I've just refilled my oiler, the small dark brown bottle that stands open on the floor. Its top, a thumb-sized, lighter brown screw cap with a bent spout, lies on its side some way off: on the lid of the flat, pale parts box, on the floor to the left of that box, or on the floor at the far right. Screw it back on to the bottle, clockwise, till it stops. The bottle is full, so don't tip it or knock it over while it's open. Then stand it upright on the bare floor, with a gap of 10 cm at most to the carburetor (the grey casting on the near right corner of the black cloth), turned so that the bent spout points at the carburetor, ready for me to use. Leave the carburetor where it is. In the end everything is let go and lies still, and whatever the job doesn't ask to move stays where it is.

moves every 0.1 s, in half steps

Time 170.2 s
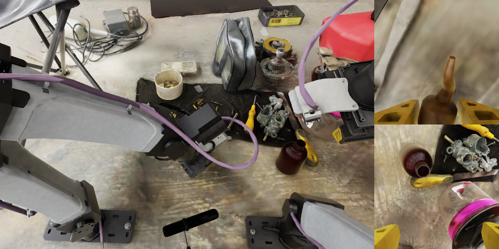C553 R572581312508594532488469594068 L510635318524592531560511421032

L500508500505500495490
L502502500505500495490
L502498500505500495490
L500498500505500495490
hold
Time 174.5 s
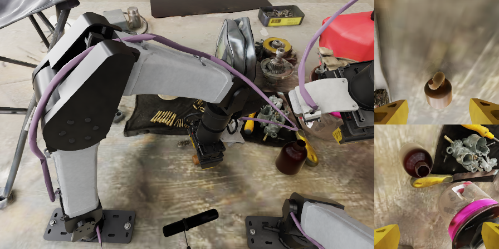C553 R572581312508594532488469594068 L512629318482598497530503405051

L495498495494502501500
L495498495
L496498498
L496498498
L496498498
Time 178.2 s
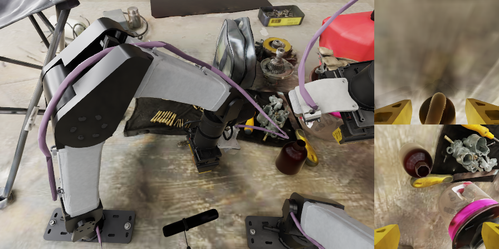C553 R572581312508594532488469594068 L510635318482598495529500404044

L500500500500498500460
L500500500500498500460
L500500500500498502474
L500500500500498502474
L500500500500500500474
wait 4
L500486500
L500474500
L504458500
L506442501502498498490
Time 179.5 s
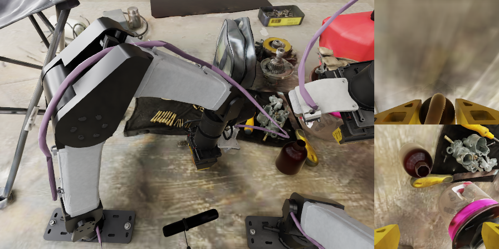C553 R572581312508594532488469594068 L510634317481598494529500404027

L526430503506500485490
L538424502509500473490
L552430500513500459490
L568436502516502450490
L578452503517502444490
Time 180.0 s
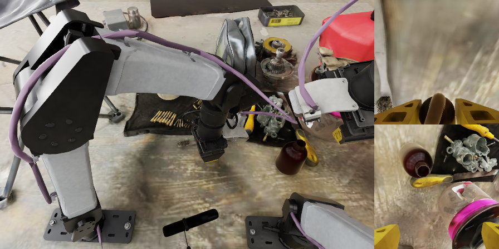C553 R572581312508594532488469594068 L516626319497600499529500404027

L580468501517502444490
L586472502517502444490
L594470505517502440490
L600462508518502436490
L602456508520502434490
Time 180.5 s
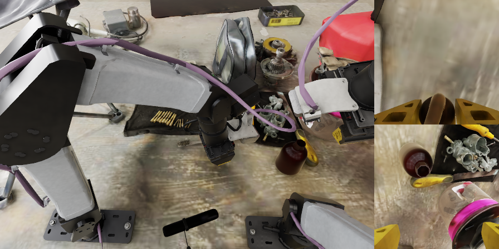C553 R572581312508594532488469594068 L526627318523597505528499404027

L602448508520504432490
L604442508520504430490
L602434508521504428490
L602426508521504428490
L598418505519504426490
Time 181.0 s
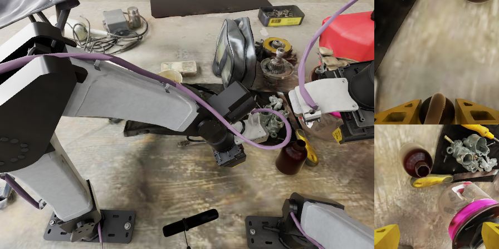C553 R572581312508594532488469594068 L537627318550586512526498403027

L598410504519506426490
L593404501521506424490
L589398498521506424490
L583392496521506424490
L579386495521506422490
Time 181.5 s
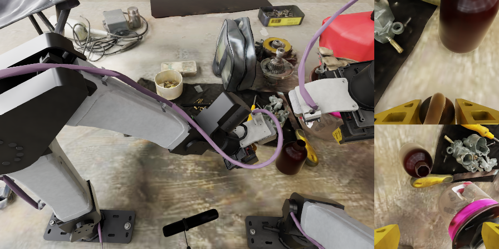C553 R572581312508594532488469594068 L547623318574565516523498403027

L573382495521506422490
L566382490521508422490
L556384486519508424490
L547388481519508426490
L534402484515506441490
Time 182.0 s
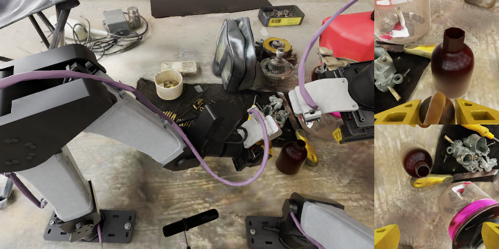C553 R572581312508594532488469594068 L555614316591536519520499402027

L528412487511506455490
L521424492510504465490
L517438492507504475490
L513452491507504479490
L511458491504504482490
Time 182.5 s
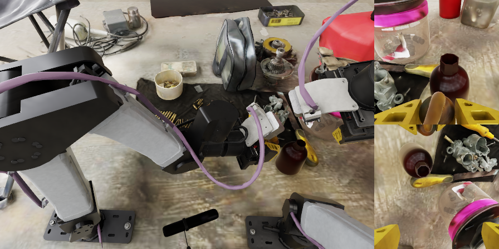C553 R572581312508594532488469594068 L557609316595526519519501402027

L511460491504504482490
L511464491504502484490
L511464493504502484490
L509464493504502486490
L509464493504502486490
L509464493504502486490
L509464493504502486490
L509464493504502486490
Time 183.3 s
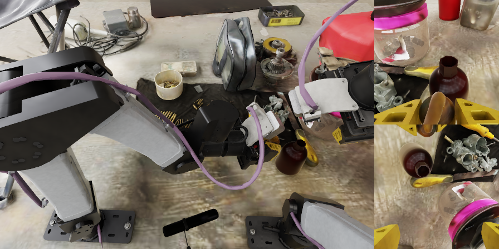C553 R572581312508594532488469594068 L557608316595525518519501402027

L509466493504502486490
L507470495503502488490
L504476498501502490490
L502482498501500494490
L502484498
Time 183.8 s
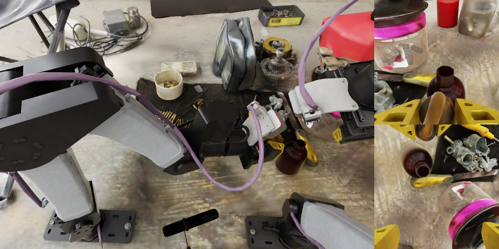C553 R572581312508594532488469594068 L558605315596521518518501402027

L502488500
L502488500
L502488500
L502488500
L502486500
L502488500
L502488500
L502488500
L502488500
L502488500
L512474501
L522458501503500494490
L538454502503500494490
L546456505
L548476506
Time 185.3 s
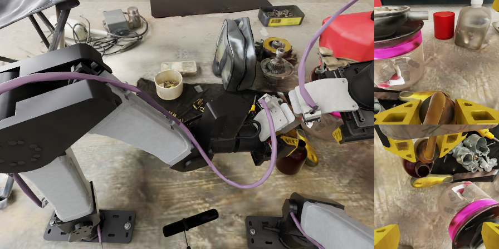C553 R572581312508594532488469594068 L564597314598515516516502401027

L543500507
L536524506497496508490
L532528506497496508490
L527524507497496506490
L523522509497496506490
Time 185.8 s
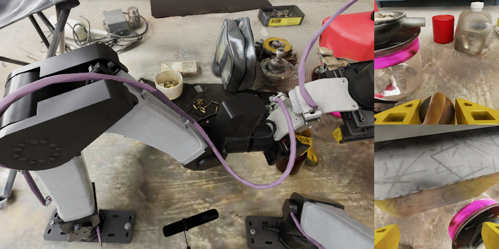C553 R572581312508594532488469594068 L570598314597515516516501401027

L519522510497498506490
L519522508
L519524506
L519526506
L515520506
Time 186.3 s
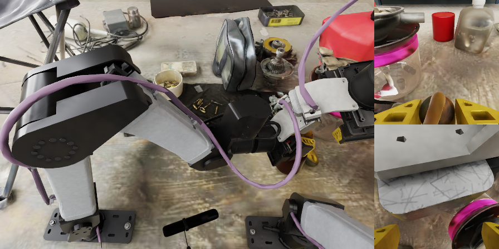C553 R572581312508594532488469594068 L572600314597517516516501401027

L511514505
L509510507
L507510505
L507510507
L507510507
L507510507
L507510507
L507510507
L507510507
L507510507
L505512505
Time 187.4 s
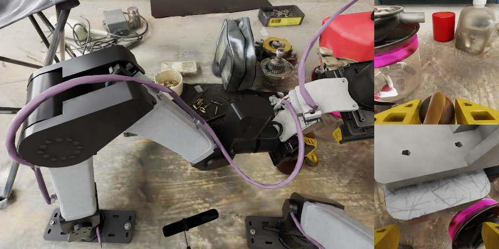C553 R572581312508594532488469594068 L573600315597516516516501401027

L504512504
L502508502
L500504502
L500504500
L500504500
L500504500
L500504500
L500504500
L500504500
L500504500
L500504500
hold
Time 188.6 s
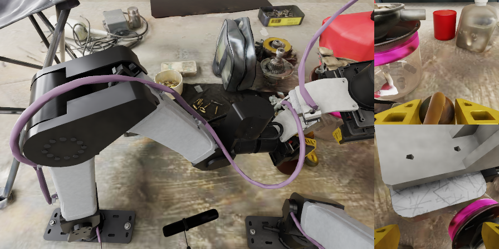C553 R572581312508594532488469594068 L573601315597517517517501401027

hold
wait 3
L500508500
L500514500
L500518500
L500516500
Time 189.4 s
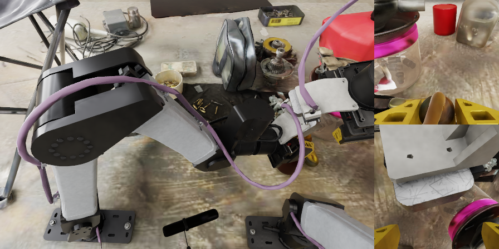C553 R572581312508594532488469594068 L574604315597520517517500401027

L500510500
L498508500
L496508498
L496512498
L495510495
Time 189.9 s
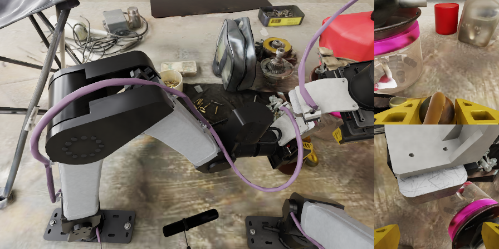C553 R572581312508594532488469594068 L574607316597519518518501402027

L495508495
L493502495
L493502495
L493502495
L493502495
L493504495
L493504495
L493504495
L493504495
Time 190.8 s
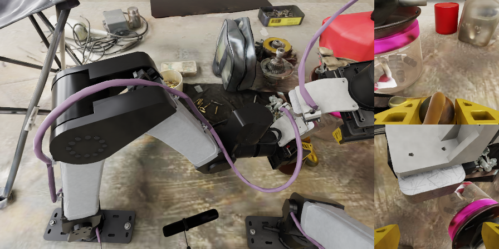C553 R572581312508594532488469594068 L574607316597519518518501402027

L493504495
L495504495
L496502498
L496502498
L496504498
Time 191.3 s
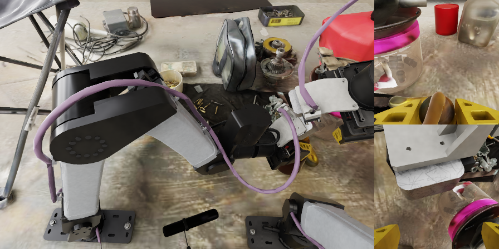C553 R572581312508594532488469594068 L574607316597518518518501402027

L496504498
L496504498
L496504498
L496504498
L498504498
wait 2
L498504498
L498504498
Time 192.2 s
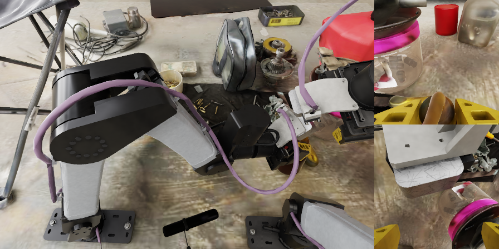C553 R572581312508594532488469594068 L573607315597517518518501402027

L498504498500500502540
L500502498500500500540
L500502498500500500540
L500502498500500500521
L500502500500500502516
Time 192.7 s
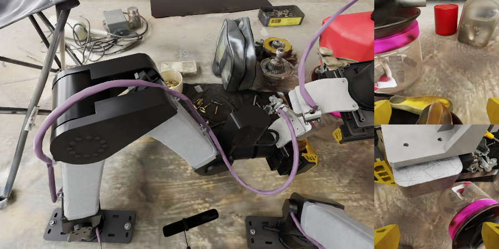C553 R572581312508594532488469594068 L573607315597517518518501402083

L500502500500500502506
hold
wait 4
L488502497
L476502495
L461500493
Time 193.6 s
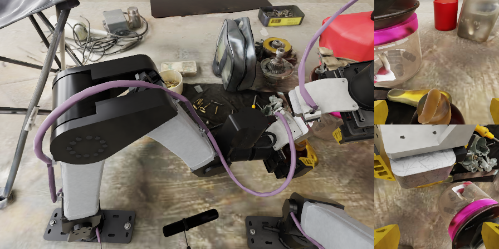C553 R572581312508594532488469594068 L571611314596521517518500402086

L450486494
L438474493503500490500
L430472492504500486500
L444470499506500487500
R500524504490500501500 L445480502504500486500
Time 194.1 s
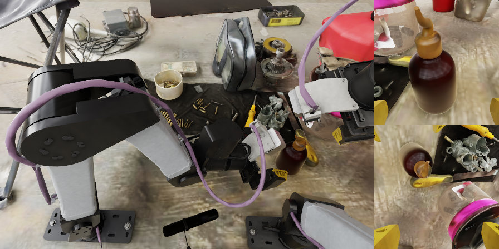C553 R572581312508594532488469594068 L558617311595526517518499402086

R499548506481498504500 L446484500504500484500
R499554508479498504500 L448486498506500485500
R500564514477496505500 L470474502506500485500
R500564518479496504500 L493458507506500483500
R498552516486496502500 L503456508506500485500
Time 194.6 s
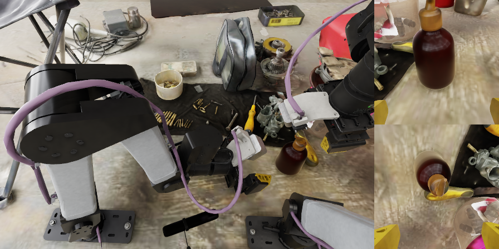C553 R572595312504599514488487598068 L551620310595525517518498402086

R498544514490496503500 L503462508506500487500
R500538514492496503500 L501466508505500489500
R501538512490496503500 L501466508505500489500
R499534512490496503500 L501468508505500491500
R499520510494498501500 L501468508505500491500
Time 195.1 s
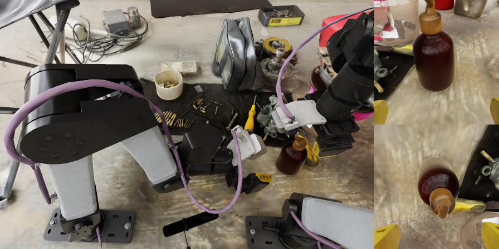C553 R572603314502600505487496599068 L551619310595524517518498402086

R499516508496498502500 L501470508503500490500
R499514506496498502500 L501470508503500490500
R498518504494498501500 L501470508505500491500
R498520504494498501500 L501470508505500491500
R498520504494496501500 L501470508505500491500
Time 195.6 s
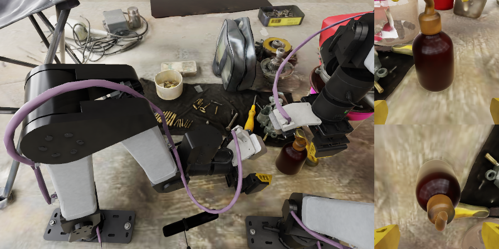C553 R571606314502600501486499599068 L551619310596524517518498402086

R500516504496498502500 L501470508505498491500
R500510504 L501470508505498491500
R498504504 L501470508503500490500
L501472508503500490500
L499472508503500490500
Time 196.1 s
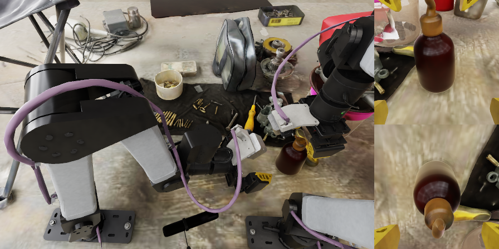C553 R572607315502600500486500599068 L551619310596524517518498402086

L501472506503500492500
L502474504503500492500
L502476504503498492500
L502476504503498492500
L502476504503498492500
L502476504503498492500
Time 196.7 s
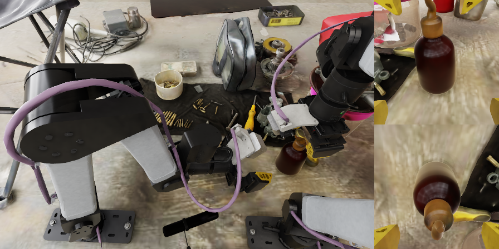C553 R571608315501600500486501599068 L551618310596523517518499402086

L499476506503498492500
L500478504503500494500
L500484504
L500492504
L500496504
